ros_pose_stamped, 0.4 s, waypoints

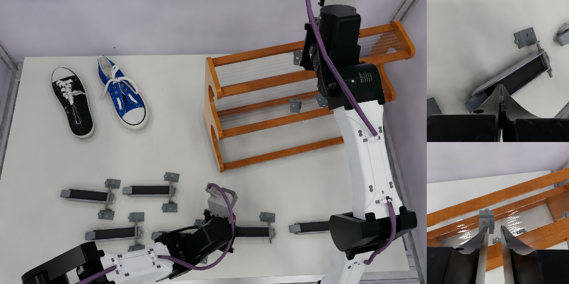R 524 -263 352, 86 -12 -49, -14 -99 1, 18. L 198 -101 34, 52 -62 -58, -46 -78 42, 0. Camera 7 2 1003, 41 -5 -91, -4 -100 4
right_pose: {position: {x: 0.5236, y: -0.2627, z: 0.3518}, orientation: {x: 0.862, y: -0.057, z: 0.502, w: 0.037}}
right_gripper: {position: 0.0181}
left_pose: {position: {x: 0.1978, y: -0.1006, z: 0.0337}, orientation: {x: 0.877, y: -0.146, z: 0.347, w: 0.298}}
left_gripper: {position: 0.0000}

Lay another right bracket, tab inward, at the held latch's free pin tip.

right_pose: {position: {x: 0.5340, y: -0.2610, z: 0.3293}, orientation: {x: 0.859, y: -0.059, z: 0.507, w: 0.033}}
right_gripper: {position: 0.0190}
left_pose: {position: {x: 0.1958, y: -0.0960, z: 0.0262}, orientation: {x: 0.884, y: -0.150, z: 0.341, w: 0.284}}
